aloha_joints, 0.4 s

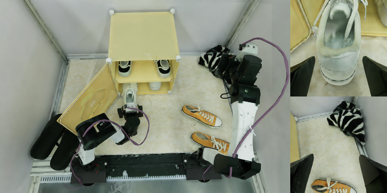R joints -15 71 85 -36 1 0, 359 -398 373, 90 -24 -37, -26 -96 -1, 85. L joints -57 111 30 67 -61 -13, 317 81 65, 99 8 -11, 8 -100 1, 85. Camera -113 4 996, 47 -1 -88, -3 -100 0
[-1.001, 1.937, 0.520, 1.166, -1.059, -0.220, 0.99, -0.259, 1.236, 1.485, -0.625, 0.014, 0.002, 1.00]

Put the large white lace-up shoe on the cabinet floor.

[-1.016, 1.979, 0.494, 1.256, -0.992, -0.169, 1.00, -0.259, 1.236, 1.485, -0.625, 0.014, 0.002, 1.00]
